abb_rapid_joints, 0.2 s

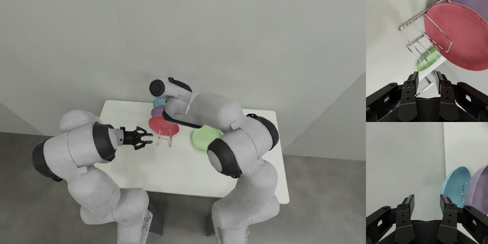R joints 14 12 18 -114 -52 145 124, 613 65 284, 60 -10 -79, -78 12 -61, 43. L joints 12 5 9 -153 -73 112 -26, 388 192 135, 21 -87 -46, 78 -13 61, 30. Camera -115 -35 1181, 51 3 -86, 3 -100 -2
T_ROB_R: MoveAbsJ [13.7,12.0,18.3,-114.2,-52.0,144.9,123.5], vmax, fine, tool0;
T_ROB_R: g_MoveTo 42.9;
T_ROB_L: MoveAbsJ [11.8,4.9,8.8,-152.7,-72.9,111.6,-25.5], vmax, fine, tool0;
T_ROB_L: g_MoveTo 29.6;

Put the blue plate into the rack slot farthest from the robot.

Stop;
